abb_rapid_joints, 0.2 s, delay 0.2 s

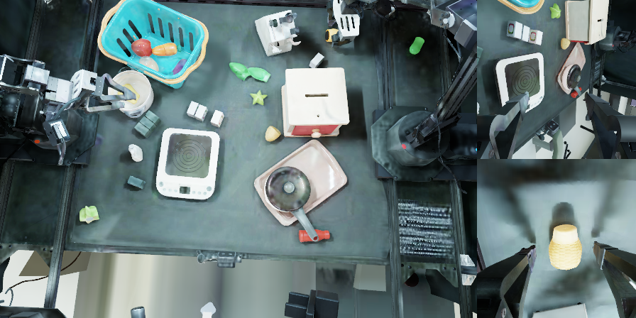R joints -60 16 22 1 52 113, 322 -272 20, -1 -1 -100, -99 -11 1, 62. L joints 0 -61 60 1 38 90, 5 229 235, -2 -79 -61, -3 -61 79, 62. Camera -269 -26 942, 22 1 -98, 5 -100 0
T_ROB_R: MoveAbsJ [-60.4,16.2,22.1,0.9,51.9,113.4], vmax, fine, tool0;
T_ROB_R: g_MoveTo 62.4;
T_ROB_L: MoveAbsJ [-0.5,-60.6,59.7,0.8,38.3,90.0], vmax, fine, tool0;
T_ROB_L: g_MoveTo 62.4;

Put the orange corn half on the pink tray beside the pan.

T_ROB_R: MoveAbsJ [-60.6,16.1,22.5,1.2,51.6,113.4], vmax, fine, tool0;
T_ROB_R: g_MoveTo 53.0;
